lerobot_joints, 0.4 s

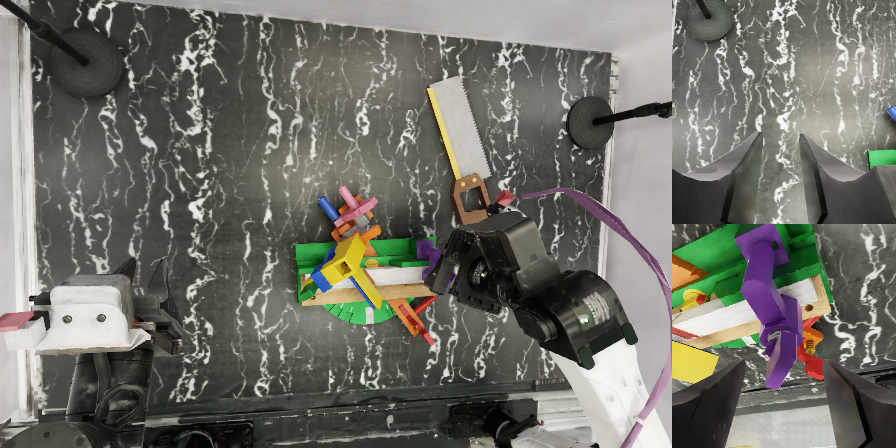R joints 26 117 111 -82 0 45, 325 -118 138, 2 1 -100, -33 -94 -2, 60. L joints 0 75 81 -36 -1 0, 383 304 300, 86 0 -50, 0 -100 0, 27. Camera 458 179 723, -6 -18 -98, 2 -98 18
{"right_j1.pos": 25.7, "right_j2.pos": 117.0, "right_j3.pos": 110.6, "right_j4.pos": -82.2, "right_j5.pos": 0.0, "right_j6.pos": 45.2, "right_grip.pos": 66, "left_j1.pos": -0.3, "left_j2.pos": 74.9, "left_j3.pos": 80.8, "left_j4.pos": -35.9, "left_j5.pos": -0.8, "left_j6.pos": 0.2, "left_grip.pos": 30}

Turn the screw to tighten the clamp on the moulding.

{"right_j1.pos": 31.1, "right_j2.pos": 120.9, "right_j3.pos": 115.9, "right_j4.pos": -84.4, "right_j5.pos": 0.5, "right_j6.pos": -10.0, "right_grip.pos": 66, "left_j1.pos": -0.3, "left_j2.pos": 74.9, "left_j3.pos": 80.8, "left_j4.pos": -35.9, "left_j5.pos": -0.8, "left_j6.pos": 0.2, "left_grip.pos": 31}
